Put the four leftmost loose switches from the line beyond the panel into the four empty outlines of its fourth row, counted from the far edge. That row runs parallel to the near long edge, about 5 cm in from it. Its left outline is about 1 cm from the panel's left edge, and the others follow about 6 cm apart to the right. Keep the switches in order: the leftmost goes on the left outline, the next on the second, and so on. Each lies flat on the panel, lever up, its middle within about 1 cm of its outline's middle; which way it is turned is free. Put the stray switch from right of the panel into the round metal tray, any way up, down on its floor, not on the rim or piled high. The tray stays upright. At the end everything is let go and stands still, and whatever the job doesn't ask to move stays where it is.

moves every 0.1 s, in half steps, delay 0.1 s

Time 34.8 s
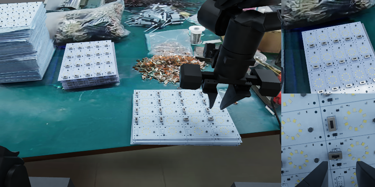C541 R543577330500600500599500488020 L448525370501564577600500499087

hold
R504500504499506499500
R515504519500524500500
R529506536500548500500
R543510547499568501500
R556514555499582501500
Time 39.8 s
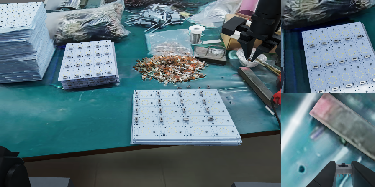C541 R581571376516597517567502426010 L448525370501564577600500499087

R565506604509480486500
R561508592509482486500
R552510572506484489500
R535508544504490493500
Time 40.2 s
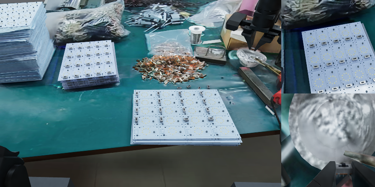C541 R593574395521595524576500436010 L448525370501564577600500499087

R514504517
R503502503
hold
hold
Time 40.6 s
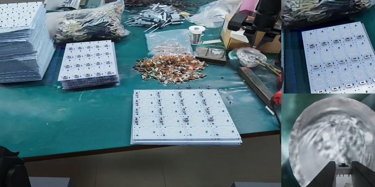C541 R596575399522594526579499438010 L448525370501564577600500499087

hold
R504508504
R507516510
R507524510
R507524510
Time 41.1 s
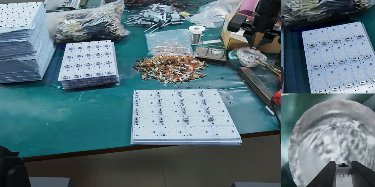C541 R597577400522594526578499438010 L448525370501564577600500499087

R505524511
R506524509
R506522509
R507524507
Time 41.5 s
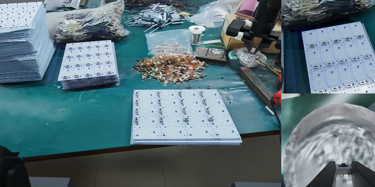C541 R598581402522594526578499438010 L448525370501564577600500499087

R504528507
R506526506
R504520504
R503510503
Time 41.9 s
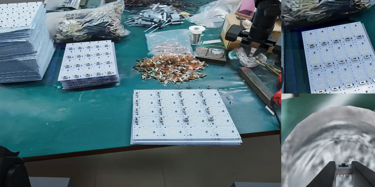C541 R599586403522594526578499438010 L448525370501564577600500499087

R501504501500500500509
R503500500500500500509
R501498501500500500506
R499498501
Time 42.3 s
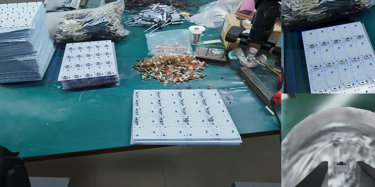C541 R599587403522594526578499438020 L448525370501564577600500499087

R493476493
R489454486
R485420479
R479400473
